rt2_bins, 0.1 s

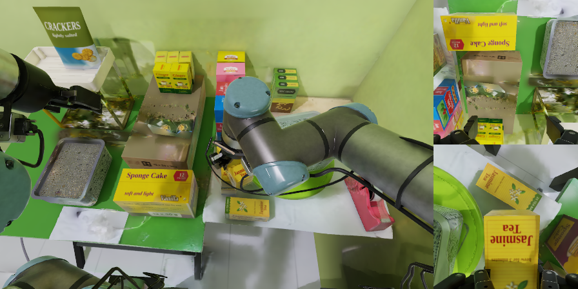R 375 32 195, 13 7 -99, -47 88 0, 50. L 375 360 419, 45 0 -89, 0 100 0, 87. Camera 73 37 771, 53 6 -85, 5 -100 -4

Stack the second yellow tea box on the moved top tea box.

0 123 126 128 128 128 137 110 128 128 128 128 128 128 1
